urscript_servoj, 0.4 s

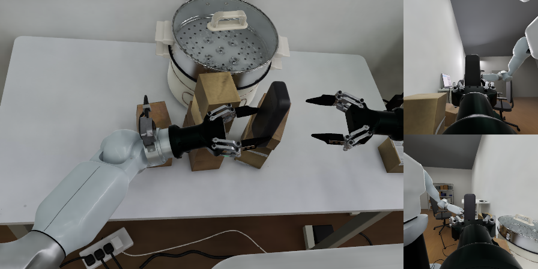R joints -53 37 18 90 51 3 -77, 415 -161 329, 12 99 -4, 99 -11 3, 82. L joints 38 -60 17 -79 -57 -24 64, 417 -68 303, 0 -94 35, -100 0 0, 62. Camera 8 202 915, 52 -19 -83, -11 -98 16
servoj([-0.9287, 0.6389, 0.3215, 1.5682, 0.8959, 0.0527, -1.3396]) # right
rq_move(3) # right
servoj([0.6617, -1.0465, 0.2930, -1.3704, -0.9972, -0.4131, 1.1123]) # left
rq_move(65) # left

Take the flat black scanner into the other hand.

servoj([-0.8155, 0.6466, 0.2271, 1.5562, 0.9305, 0.0083, -1.3683]) # right
rq_move(0) # right
rq_move(190) # left
